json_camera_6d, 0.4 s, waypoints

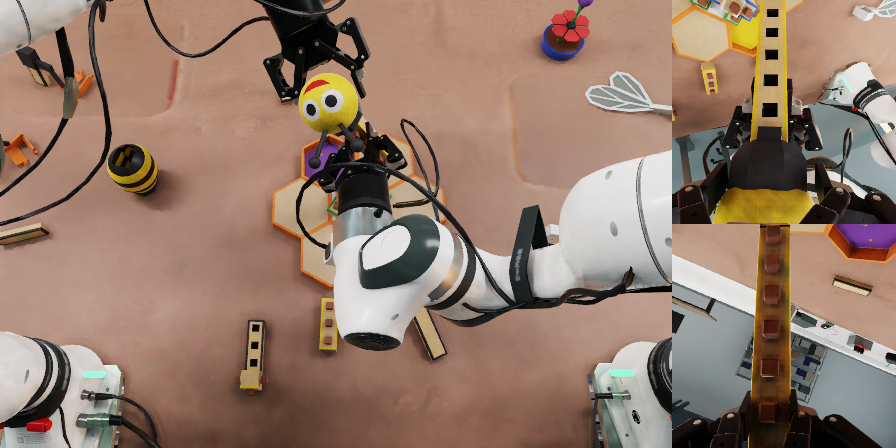R 36 -141 858, -2 -80 60, -90 27 33, 33. L 3 -169 780, 41 87 28, 89 -32 -31, 76. Camera 1042, -2 -36 -93
{"right": {"position": [0.036, -0.141, 0.858], "rotation": [0.425, 0.540, 0.727, -0.905, 0.274, 0.326], "gripper": 0.033}, "left": {"position": [0.003, -0.169, 0.780], "rotation": [0.181, -0.384, 0.906, 0.893, -0.322, -0.315], "gripper": 0.076}}

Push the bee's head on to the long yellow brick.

{"right": {"position": [0.036, -0.141, 0.858], "rotation": [0.421, 0.541, 0.728, -0.907, 0.272, 0.322], "gripper": 0.000}, "left": {"position": [-0.036, -0.211, 0.760], "rotation": [0.164, -0.403, 0.901, 0.899, -0.315, -0.304], "gripper": 0.076}}
